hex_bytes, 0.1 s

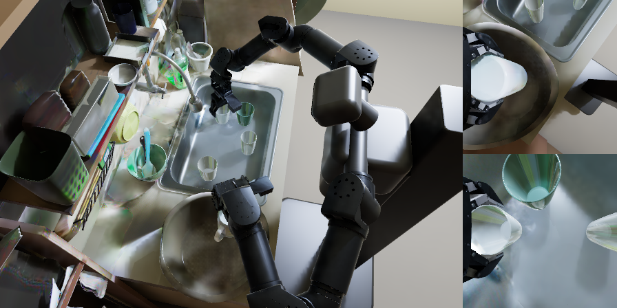R -42 1269 1011, 0 100 0, -82 0 -57, 81. L -2 1043 396, -1 100 -2, 39 -1 -92, 77. Camera 1336, 0 85 52, 100 0 0

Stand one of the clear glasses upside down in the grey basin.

8008008008008008006568017FB8438008008006AE
